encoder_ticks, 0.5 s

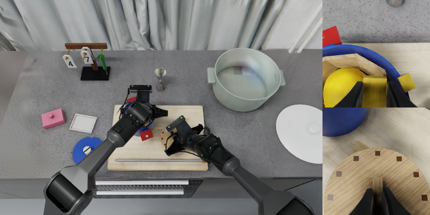R joints 35 90 -60 5 27 -7, 327 -48 61, 47 37 -80, 62 -78 1, 10. L joints -37 106 -97 17 60 -39, 407 61 115, 51 -4 -86, -7 -100 0, 21. Camera 3 -2 870, 48 1 -87, 0 -100 -1
2449,3067,1369,2107,2355,1969,10,1625,3258,948,2245,2730,1603,21

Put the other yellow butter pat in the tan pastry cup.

2449,3067,1369,2107,2355,1969,5,1620,3240,953,2274,2716,1598,18
